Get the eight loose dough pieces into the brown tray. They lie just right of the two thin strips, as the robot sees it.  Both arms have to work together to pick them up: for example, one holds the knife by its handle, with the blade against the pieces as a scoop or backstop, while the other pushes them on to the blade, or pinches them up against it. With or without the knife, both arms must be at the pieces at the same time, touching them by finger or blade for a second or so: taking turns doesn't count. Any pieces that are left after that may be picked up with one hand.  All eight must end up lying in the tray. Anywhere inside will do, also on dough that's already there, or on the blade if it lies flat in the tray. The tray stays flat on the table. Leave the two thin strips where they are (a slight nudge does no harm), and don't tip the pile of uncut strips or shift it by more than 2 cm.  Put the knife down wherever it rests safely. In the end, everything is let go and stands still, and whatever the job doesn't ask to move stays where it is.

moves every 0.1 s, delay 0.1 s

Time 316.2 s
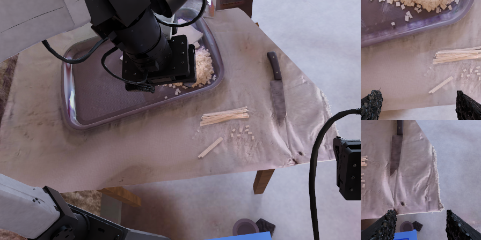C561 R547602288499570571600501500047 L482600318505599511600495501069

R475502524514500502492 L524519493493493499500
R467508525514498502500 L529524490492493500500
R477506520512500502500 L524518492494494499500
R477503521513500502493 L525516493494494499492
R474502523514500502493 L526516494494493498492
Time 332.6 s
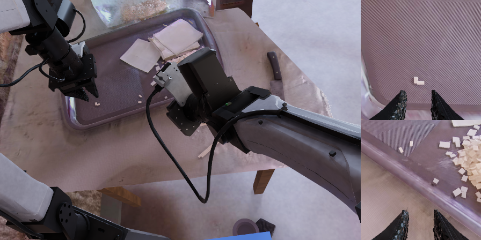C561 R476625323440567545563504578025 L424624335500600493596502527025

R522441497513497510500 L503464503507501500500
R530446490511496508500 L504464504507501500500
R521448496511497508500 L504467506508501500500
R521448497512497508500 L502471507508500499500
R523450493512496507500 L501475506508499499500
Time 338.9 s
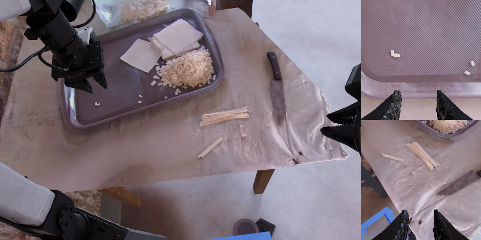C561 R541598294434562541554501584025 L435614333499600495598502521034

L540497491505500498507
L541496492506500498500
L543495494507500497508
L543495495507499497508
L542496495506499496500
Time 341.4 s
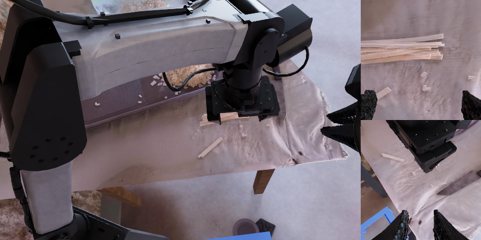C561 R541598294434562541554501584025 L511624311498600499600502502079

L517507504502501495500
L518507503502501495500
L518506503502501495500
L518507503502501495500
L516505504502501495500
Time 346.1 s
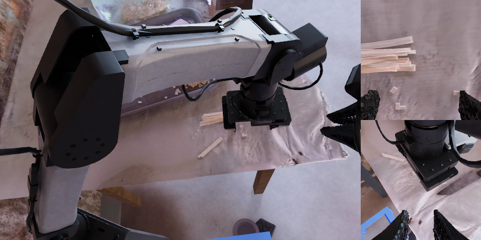C561 R541598294434562541554501584025 L517632310499600498600501500072

L505511502501500499495
L504511502501500500495
L503511502501500500495
L503511502501500500495
L502511502500500500495
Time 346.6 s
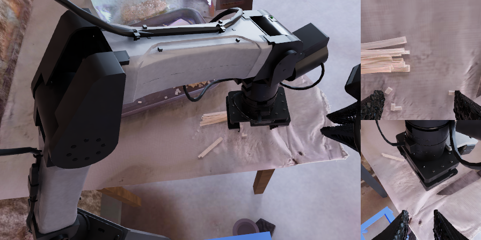C561 R541598294434562541554501584025 L519632310500600499600500499064

L501511502500499501495
L500511502500499501495
L499510502500499501495
L499510502500500502495
L498510502500500502495
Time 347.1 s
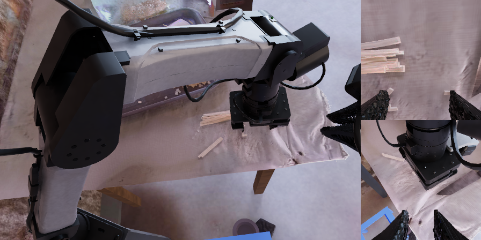C561 R541598294434562541554501584025 L519632310502600498600498499056

L498510502500499502495
L497510502501499502495
L497510502501500503495
L496510502500500503495
L496510502500499503495
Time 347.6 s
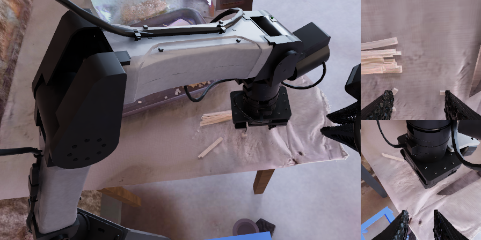C561 R541598294434562541554501584025 L520632310502600499600498500048

L496510502500500503495
L496510502500500503495
L495510501500500503495
L495510501500500503495
L495510501500499503495
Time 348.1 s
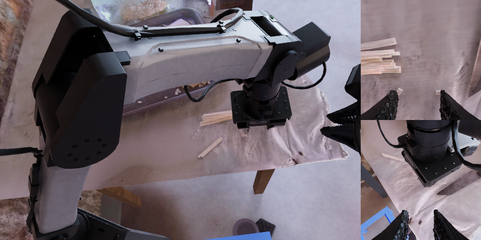C561 R541598294434562541554501584025 L520632310503600499600497500040

L495510501500500503495
L494510501500500504495
L494510501500500504495
L494510501500499504495
L494510501500500504495
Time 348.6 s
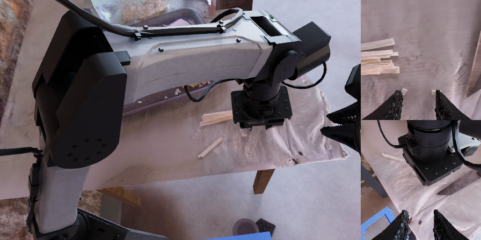C561 R541598294434562541554501584025 L520632310503600499600497500031

L494510501500500504495
L494510501500500504495
L494510501500500504495
L494510501500499504495
L493510501500500504495
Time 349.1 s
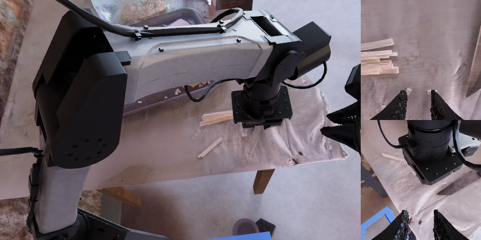C561 R541598294434562541554501584025 L521632310503600499600497499024

L493510501500499504495
L492510500500499504495
L492510500500499504495
L491510500500499505495
L490510500500499505495
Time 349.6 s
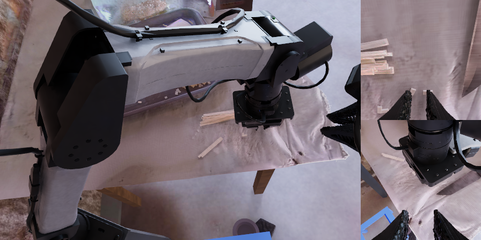C561 R541598294434562541554501584025 L522632310504600499600496499016

L490510500500499505495
L489510500500499505495
L489510499499499505495
L488510499499499506495
L488510498499499506495
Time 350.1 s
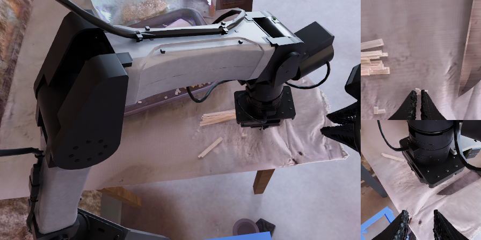C561 R541598294434562541554501584025 L522632310505600500600495499005

L489511498499499505495
L490511498499499505500
L490511499499499505500
L490511499499499505500
L490511499499499505507
L495497500499500502500
L501484501500500500500
L501478501
L503474502
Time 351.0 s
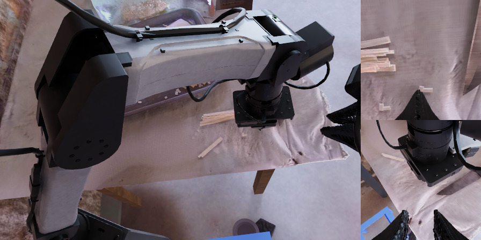C561 R541598294434562541554501584025 L521631310503600499600497499000

L505478505502499497535
L505482507504499496535
L505486507504499496519
L506486507504499496500
L505486507504499496500
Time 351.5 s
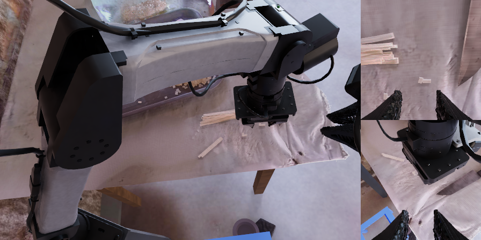C561 R541598294434562541554501584025 L521628310502600499600498499034

L505486507504499496500
L505486507504499496500
L505486507504499496500
L505486507504499496500
L506486507504499496500
L506486506503499496500
L506487505503499496500
L505488504502500496500
L504489503502500496500
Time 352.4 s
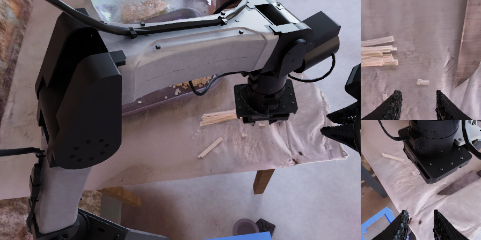C561 R541598294434562541554501584025 L522628311502600500600498500034

L504489503502500496500
L504489503502500496500
L504489502502500496500
L504489503502500496500
L504490502502500497500
L504491502502500497500
L504492502502500497500
L504492503502500497500
L504492503502500497500
L504492502502500497500
L504492502501500497500
L504492502501500497500
L504492502501500497500
L505500503501500498500
L507506504500500499500
L507508504
L506511503
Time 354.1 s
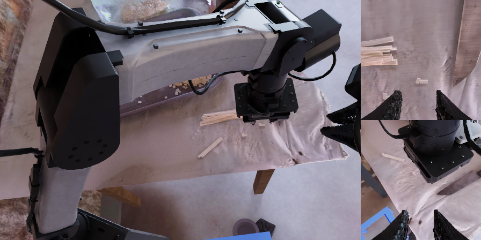C561 R541598294434562541554501584025 L522626312503600501600497500034

L502517501499500502500
L501520501498500503500
L500522500498500503500
L500524500498500504500
L499524500498500504500
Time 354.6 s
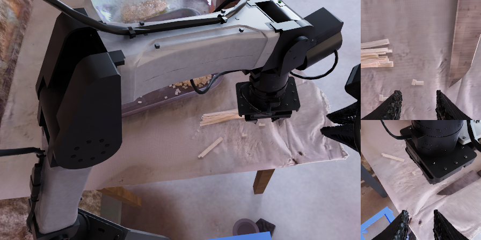C561 R541598294434562541554501584025 L523627312504600501600496500034

L499525499497500504500
L499526499497500504500
L499525499498500504500
L499522500498500504495
L500519500498500503495
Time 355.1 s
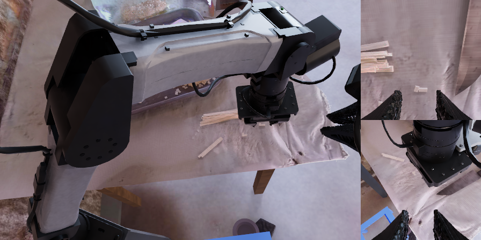C561 R541598294434562541554501584025 L522630311501600500600499500032

L500517500498500502495
L500516500499500502495
L500516500499500502495
L500516500499500502495
L500516500499500502495
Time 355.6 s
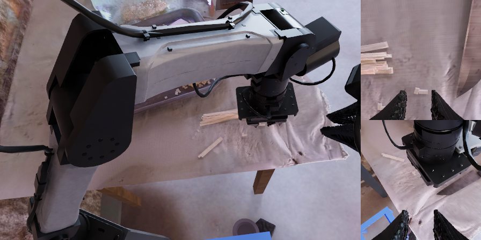C561 R541598294434562541554501584025 L522631312501600500600499500024

L500516500499500502495
L499515500499500502495
L499511500499500502495
L499508500499500501495
L499508500499500501495
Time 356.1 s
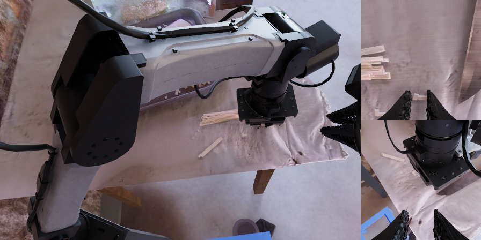C561 R541598294434562541554501584025 L522632312500600499600500500015

L499508499499500501495
L499508499499500501495
L499508499499500501495
L499508499499500501495
L499508499499500501495
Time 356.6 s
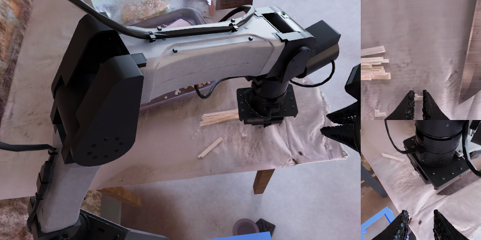C561 R541598294434562541554501584025 L522632312500600500600500500010

L500508499499500501495
L499508499499500501507
L499508499
L499508499
L499508499
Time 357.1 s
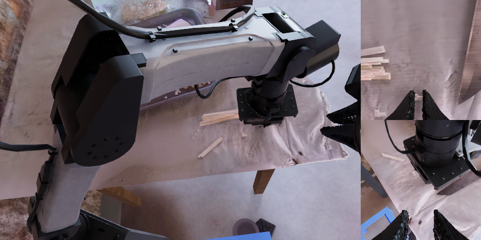C561 R541598294434562541554501584025 L522632312500600500600500500010

L499508499
L499508499
L499508499
L498508499
L500496500
L501484501500500500500
L496471500
L486458498
L471456495
L460452495
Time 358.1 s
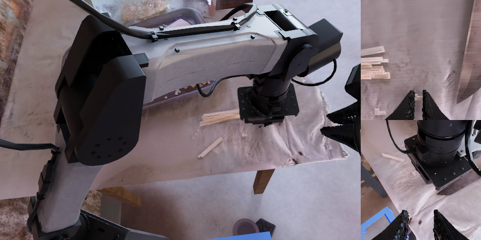C561 R541598294434562541554501584025 L522632312498600499600502500010

L452452494
L451459495501501497500
L453468495501502497500
L454475495501503497500
L471478497502503496500
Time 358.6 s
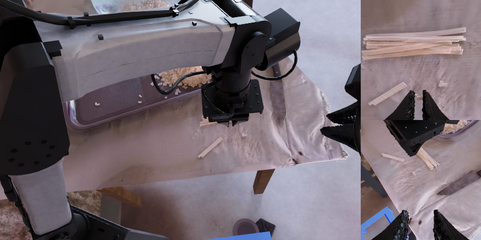C561 R541598294434562541554501584025 L504623309496600497600504503010

L472478502503503495500
L469478506503503494500
L458479507503503495500
L458478515503503495500
L462479520503504495500
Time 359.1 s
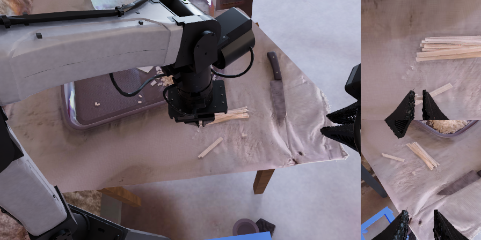C561 R541598294434562541554501584025 L489621310496600497600504504010

L464482523503505496500
L462484523502505497500
L462484522502506497500
L462482522503506496500
L462482521503506497500
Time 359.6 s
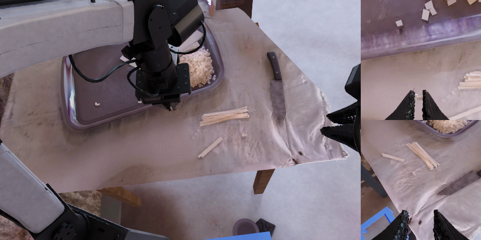C561 R541598294434562541554501584025 L472620323498600496600503506010

L462482521503507497500
L462483521503507497500
L475483513503507497500
L476483514503506497500
L474483517503506498500
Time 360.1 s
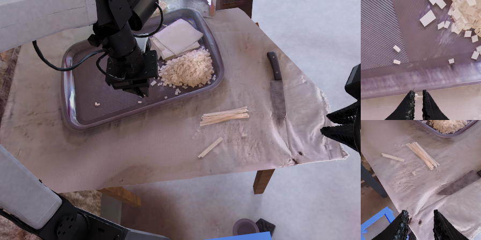C561 R541598294434562541554501584025 L459620330498600496600502505010

L468484523503506498500
L466494525503504498500
L470508521502505499500
L476516515501506499500
L484520512502506499500
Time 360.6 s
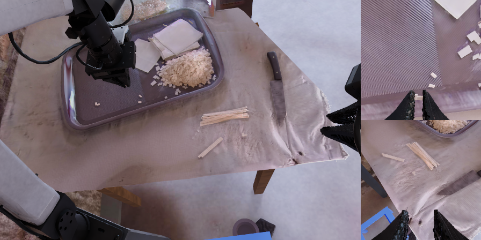C561 R541598294434562541554501584025 L446622340500600498600500505010

L488522508502506499500
L494514505502505499500
L497505504502504499500
L498497503502503499516
L498495501502503499516
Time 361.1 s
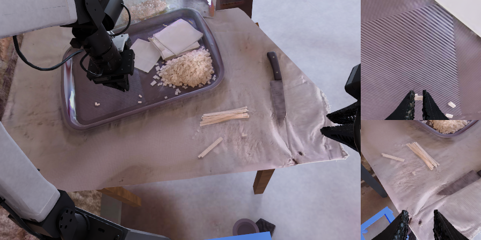C561 R541598294434562541554501584025 L444629342500600498600500502016

L498495500501502499510
L498495499
L497494499
L497494499
L499486498
L500478498
L503462497
L505447496
